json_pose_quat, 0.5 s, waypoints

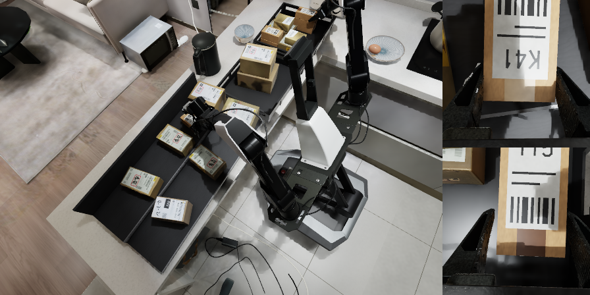R 367 -620 89, 66 6 -75, 7 -100 -2, 63. L 467 272 85, 60 -4 -80, -8 -100 -1, 56. Camera -2 564 929, 33 -28 -90, -79 -60 -11
{"right": {"position": [0.367, -0.620, 0.089], "rotation": [0.019, -0.935, -0.028, -0.352], "gripper": 0.063}, "left": {"position": [0.467, 0.272, 0.085], "rotation": [0.008, 0.947, -0.042, 0.318], "gripper": 0.056}}

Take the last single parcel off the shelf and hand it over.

{"right": {"position": [0.369, -0.619, 0.121], "rotation": [0.020, -0.936, -0.028, -0.351]}, "left": {"position": [0.466, 0.272, 0.115], "gripper": 0.015}}
